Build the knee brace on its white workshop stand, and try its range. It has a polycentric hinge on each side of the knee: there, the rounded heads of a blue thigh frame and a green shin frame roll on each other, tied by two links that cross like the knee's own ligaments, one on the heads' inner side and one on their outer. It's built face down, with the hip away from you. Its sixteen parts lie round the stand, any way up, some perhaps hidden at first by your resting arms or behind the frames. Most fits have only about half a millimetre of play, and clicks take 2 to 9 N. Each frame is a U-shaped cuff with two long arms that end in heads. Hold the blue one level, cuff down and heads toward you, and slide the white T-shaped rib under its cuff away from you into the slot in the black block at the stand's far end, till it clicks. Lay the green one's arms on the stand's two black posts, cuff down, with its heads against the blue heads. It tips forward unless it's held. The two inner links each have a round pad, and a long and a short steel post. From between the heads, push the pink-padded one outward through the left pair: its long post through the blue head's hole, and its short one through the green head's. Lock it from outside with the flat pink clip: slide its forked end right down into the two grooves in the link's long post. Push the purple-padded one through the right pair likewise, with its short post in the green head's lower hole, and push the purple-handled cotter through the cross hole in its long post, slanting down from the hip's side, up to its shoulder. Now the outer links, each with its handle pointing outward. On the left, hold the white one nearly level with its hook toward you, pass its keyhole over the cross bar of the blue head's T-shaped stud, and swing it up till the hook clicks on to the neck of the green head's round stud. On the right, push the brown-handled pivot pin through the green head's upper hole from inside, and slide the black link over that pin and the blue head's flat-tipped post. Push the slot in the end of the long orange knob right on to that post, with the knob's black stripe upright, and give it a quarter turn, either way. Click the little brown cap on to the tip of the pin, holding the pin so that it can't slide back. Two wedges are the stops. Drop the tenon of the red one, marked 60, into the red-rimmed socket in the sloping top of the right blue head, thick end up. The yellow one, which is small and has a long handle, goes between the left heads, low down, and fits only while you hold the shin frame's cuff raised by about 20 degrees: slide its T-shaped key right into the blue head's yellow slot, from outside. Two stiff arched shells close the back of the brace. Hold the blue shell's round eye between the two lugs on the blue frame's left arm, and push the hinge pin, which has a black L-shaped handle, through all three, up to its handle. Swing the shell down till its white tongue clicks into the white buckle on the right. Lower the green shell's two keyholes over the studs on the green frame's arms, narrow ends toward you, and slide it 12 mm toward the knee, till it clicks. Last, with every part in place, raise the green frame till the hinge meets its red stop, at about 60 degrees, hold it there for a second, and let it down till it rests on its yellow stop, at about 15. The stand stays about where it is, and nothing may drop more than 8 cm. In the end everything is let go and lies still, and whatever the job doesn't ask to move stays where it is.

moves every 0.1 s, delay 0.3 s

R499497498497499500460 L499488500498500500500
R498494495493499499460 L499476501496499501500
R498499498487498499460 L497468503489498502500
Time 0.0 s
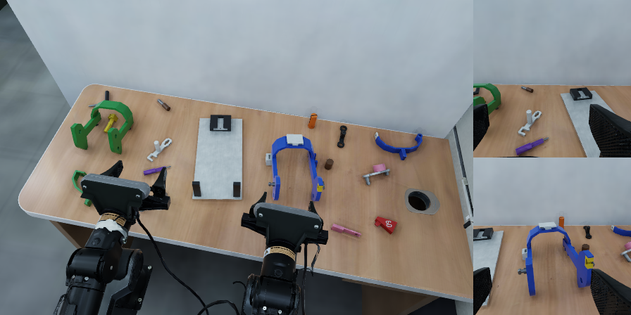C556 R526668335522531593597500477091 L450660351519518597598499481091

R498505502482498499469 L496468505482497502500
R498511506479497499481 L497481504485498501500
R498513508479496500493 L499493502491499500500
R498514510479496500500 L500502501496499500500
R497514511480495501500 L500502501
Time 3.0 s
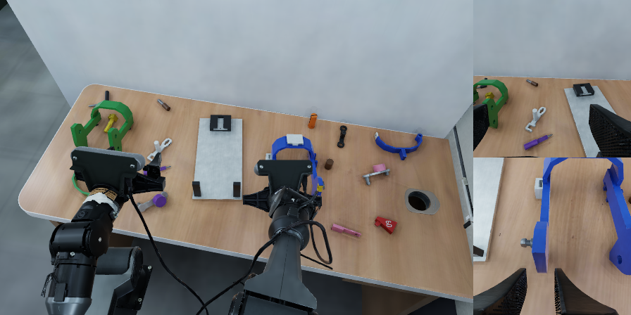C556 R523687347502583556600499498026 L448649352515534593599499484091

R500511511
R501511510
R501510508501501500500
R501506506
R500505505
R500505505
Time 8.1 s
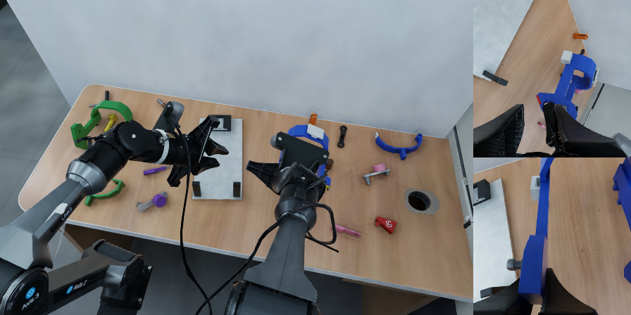C556 R523675354495581558592526471010 L492656354567566533551426544028

R499447498508516516490 L503499496
R497445495508516517490 L502500496
R495444492508515517490 L502500496
R496457494507510512490 L502500497
R494458492506510511490 L501500498
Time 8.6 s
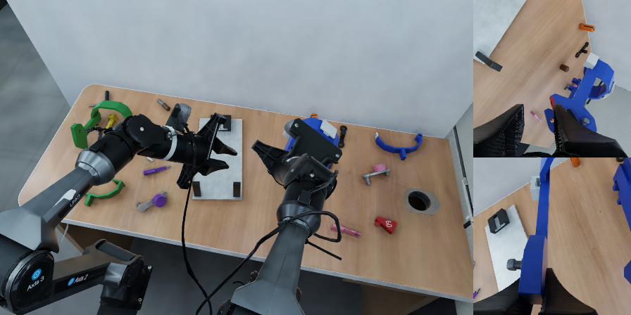C556 R522660353491576564575547454010 L496657354570566527547429552028

R492456489506510512490
R493459489506509511490
R490459490507509513490
R486460491507509515490
R482467502508508519490
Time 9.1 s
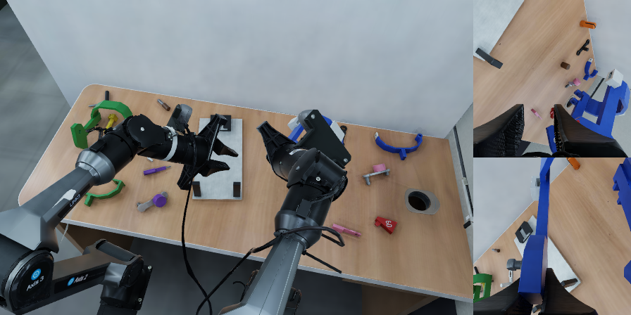C556 R520647350488572568559560446010 L496657353570566526548429552028

R481476513509507521490
R483484520509506522490
R485488524508506522490
R487490524508507522490
R489491524506508522490
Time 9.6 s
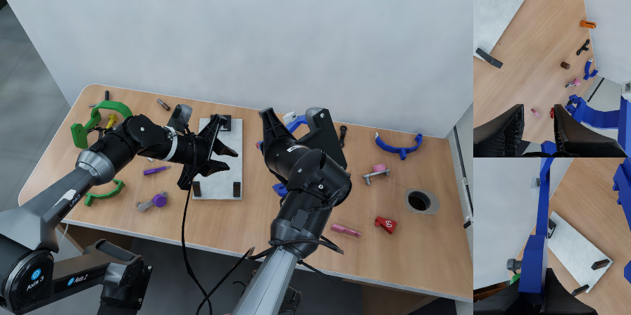C556 R514638349479565573535575444010 L496657353570566526548429552028

R492492522505509522490
R493492521505509523490
R494493520504510523490
R495494520503510522490
R497492514503507515490
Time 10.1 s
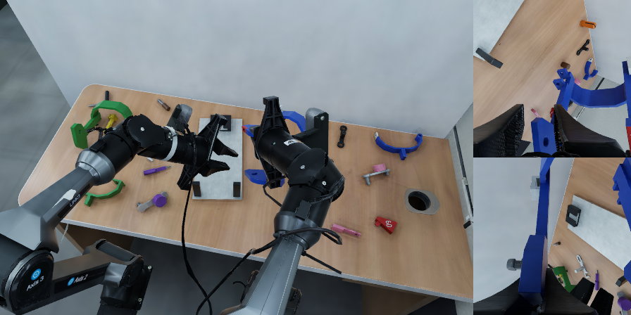C556 R508638357469553579504584445010 L496657353570566526548429552028

R499493512503507514490
R499494511502506513490
R499496511501507514490
R500496511501507513490
R500496510501507513490
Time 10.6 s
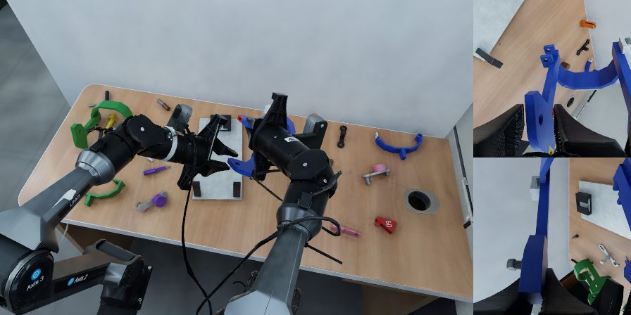C556 R506639363465545582477581446010 L496657353570566526548429552028

R501496510501507513490
R500495508501506511490
R500494506501504507490
R500493503502502504490
R500492502502501502490
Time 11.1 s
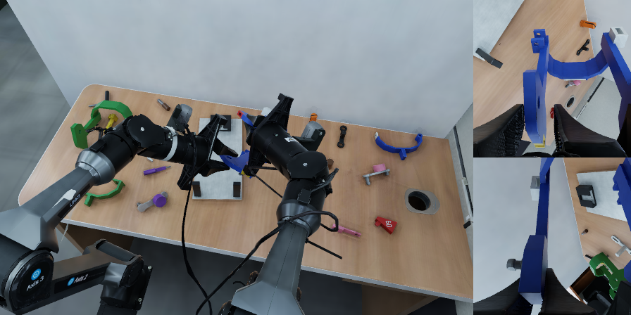C556 R506641367465541584458574447010 L496657353570566526548429552028

R500492502
R500492502
R500492502
R500493501
R500494501
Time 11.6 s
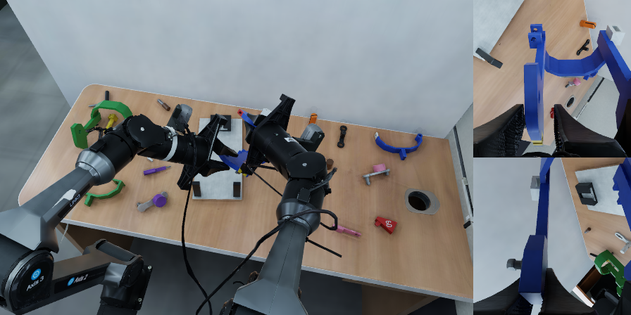C556 R506641367466540585454571447010 L496657353570566526548429552028

R500496501
R500497500
hold
hold
hold
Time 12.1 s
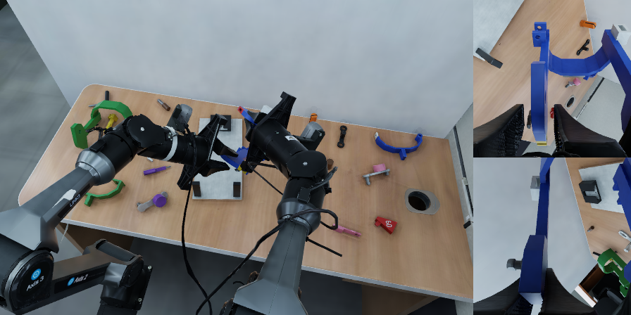C556 R506640368466539586453572449010 L496657353570566526548429552028

hold
L503504504501499500500
L506508508502499499500
L506508508
L507510508
L508510506
L508511506
L505509505
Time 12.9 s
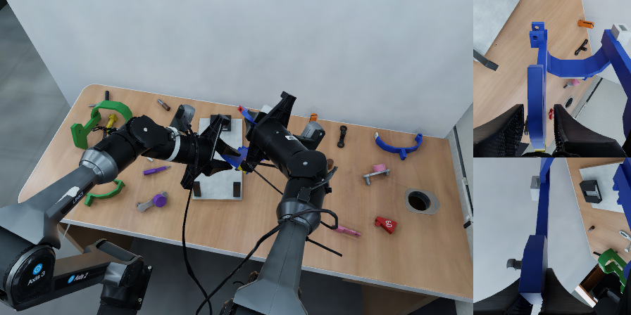C556 R506640368466539586453572449010 L498658354571565527547428551028

L504508505
L504508504
L505509504
L506510504
L505509504
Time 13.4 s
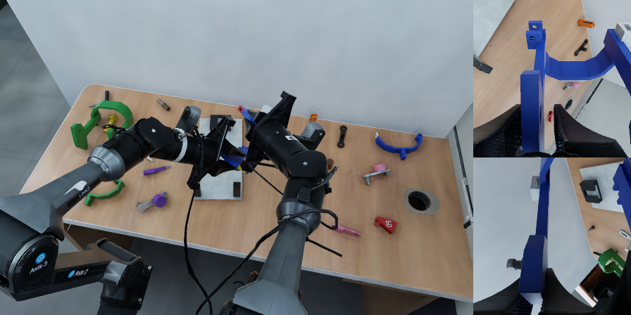C556 R506640368466539586453572449010 L500660355571565527547427551028

L502506504
L500505503
L500504502
L500504502
L500504502
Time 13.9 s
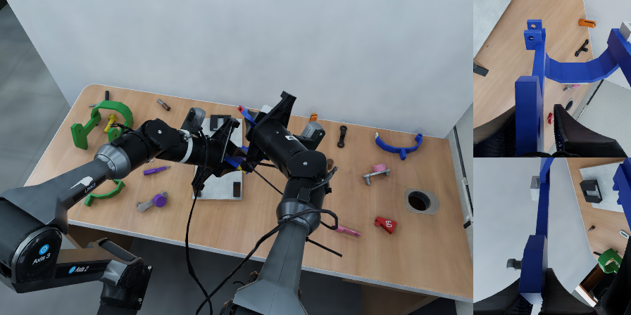C556 R506640368466539586453572449010 L502662356571565527547427551028

L499503501
hold
hold
hold
hold
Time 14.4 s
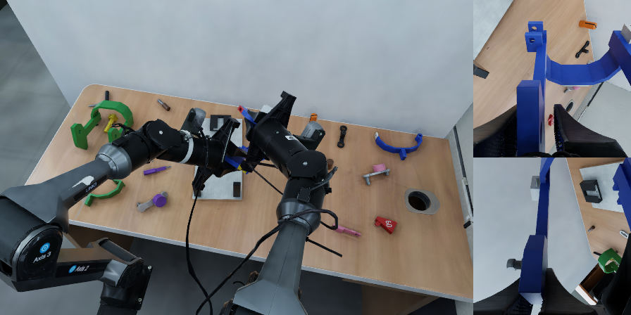C556 R506639368466539586453572449010 L502663357571565527547428551028

L500500500500500500472
L500500500500500500472
L500500500500500500486
L500500500500500500491
L500500500500500500491
L500500500500500500491
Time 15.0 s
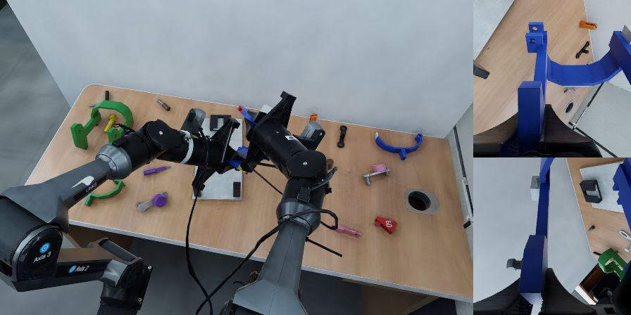C556 R506640368466539586453572449010 L502663357571565527547428551010

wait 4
R500500500500500500514
R500500500500500500510
R500501500500500500507
R500503500 L501497501
R500503500 L501497501
R500503500 L501497501
R500503500 L501497501
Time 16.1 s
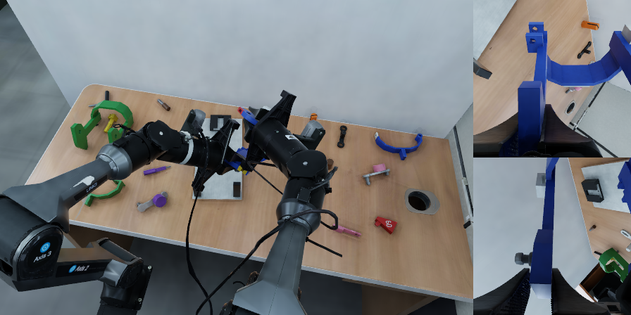C556 R506639368466538586453573449020 L502664356571565527547428551010

R500503500 L501498501
R500502500 L500498501
R500502500 L500498501
R500502500 L500498501
R500502500
R500503500
R500502500
R500502500
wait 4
R500501500500500500540 L491498509505497501491
R500501500500500500540 L481497518510494502491
R500501500500500500540 L473499529515490505491
R500500500500500500538 L469501536519487506491
R500500500500500500525 L477501527515490505491
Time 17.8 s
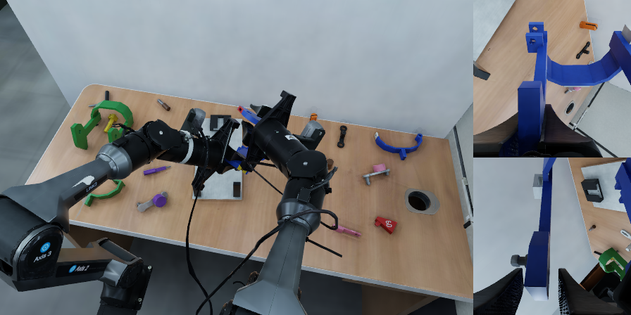C556 R506639368466538586453572449043 L501663357570565529547427550010

R500499500500500500510 L475502526515490506491
L471501527515489507491
L476501522512490506491
L475502522513490508491
L474505522515490511491
